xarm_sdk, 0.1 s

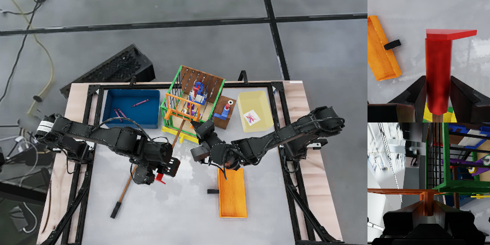R 45 -32 269, 77 62 -15, -7 -16 -98, 17. L -92 82 189, -13 -36 -92, 35 85 -39, 21. Camera -277 -1 1026, 40 1 -92, -1 -100 -1
right.set_servo_cartesian([45.4, -32.1, 268.7, -98.9, -4.7, -50.3])
right.set_gripper_position(178)
left.set_servo_cartesian([-91.9, 82.0, 189.0, -157.3, 0.7, 157.9])
left.set_gripper_position(227)

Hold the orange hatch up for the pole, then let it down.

right.set_servo_cartesian([45.4, -32.1, 268.6, -98.9, -4.7, -50.2])
right.set_gripper_position(0)
left.set_servo_cartesian([-91.8, 81.8, 188.8, -157.3, 0.7, 157.9])
left.set_gripper_position(0)
